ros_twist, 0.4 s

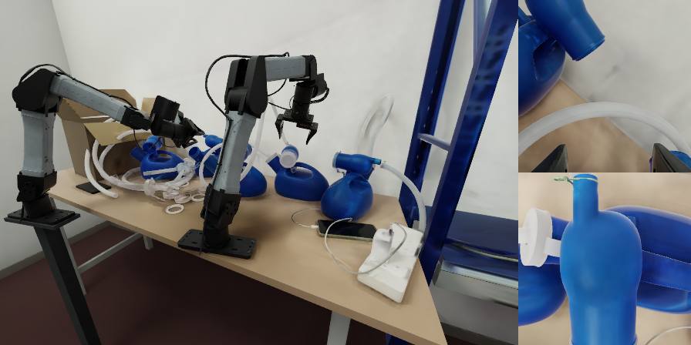R 364 -468 232, 33 16 -93, -1 -98 -18, 98. L 351 -84 224, 92 -25 -30, 4 -71 71, 46. Camera -431 -527 369, 92 22 -33, 23 -97 0

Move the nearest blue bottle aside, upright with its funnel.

right_twist: {linear: {x: 0.000, y: 0.000, z: 0.000}, angular: {x: 0.00, y: 0.00, z: 0.00}}
right_gripper: {position: 0.098}
left_twist: {linear: {x: -0.009, y: 0.014, z: -0.089}, angular: {x: -0.02, y: 0.14, z: 0.24}}
left_gripper: {position: 0.074}
